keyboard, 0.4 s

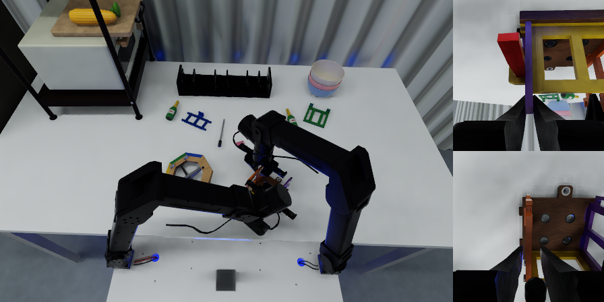R 117 768 433, 2 100 -1, 75 -2 -66, 20. L 173 763 359, 51 65 57, -75 0 67, 8. Camera 853, 1 83 56, 100 -1 0

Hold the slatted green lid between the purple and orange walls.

R> d7 r27 w39 i3 q2 z25 L> a1 f1 z13
